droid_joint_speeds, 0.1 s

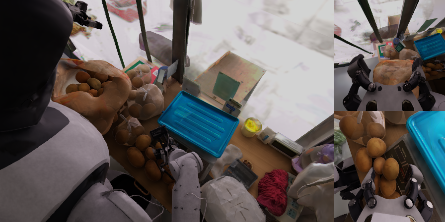R joints -88 -47 68 -119 -49 -31 52, 315 -98 109, 25 67 -71, 92 -39 -5, 83. L joints 65 -22 -106 -121 11 12 -74, 460 350 489, 79 -21 -57, -26 -97 1, 120. Camera 60 -326 958, 42 33 -85, 61 -79 0

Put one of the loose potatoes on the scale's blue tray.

[0.00, -0.01, -0.01, 0.02, -0.02, -0.01, -0.02, 0.31, 0.00, 0.00, 0.00, 0.00, 0.00, 0.00, 0.00, 0.00]
